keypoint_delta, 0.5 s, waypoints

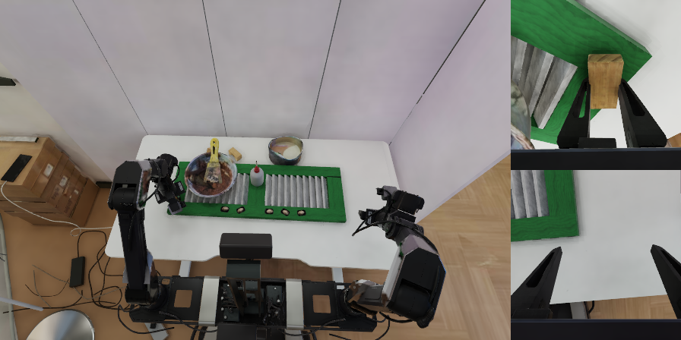R 386 869 363, 8 82 57, 99 0 -13, 97. L -347 1004 486, 1 100 1, -89 1 -46, 29. Camera 1054, -2 85 53, 100 2 0

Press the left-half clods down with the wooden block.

R500500500496500500505500499 L499523492526499512474500486
